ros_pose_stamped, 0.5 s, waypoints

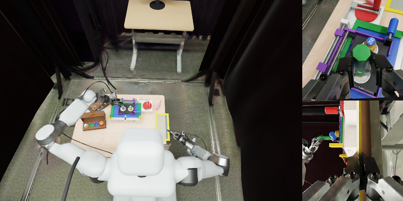R 397 -187 1, 55 83 0, 0 0 -100, 3. L 560 211 192, 29 -61 -74, -91 -42 0, 20. Camera -104 -27 1366, 51 0 -86, 3 -100 2
right_pose: {position: {x: 0.3966, y: -0.1869, z: 0.0015}, orientation: {x: -0.676, y: 0.205, z: -0.204, w: 0.678}}
right_gripper: {position: 0.0030}
left_pose: {position: {x: 0.5602, y: 0.2115, z: 0.1918}, orientation: {x: 0.786, y: -0.500, z: 0.308, w: 0.194}}
left_gripper: {position: 0.0199}

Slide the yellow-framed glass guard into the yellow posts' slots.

right_pose: {position: {x: 0.4001, y: -0.1755, z: 0.0755}, orientation: {x: -0.663, y: 0.163, z: -0.157, w: 0.714}}
right_gripper: {position: 0.0000}
left_pose: {position: {x: 0.5471, y: 0.2065, z: 0.1871}, orientation: {x: 0.788, y: -0.499, z: 0.305, w: 0.194}}
left_gripper: {position: 0.0066}
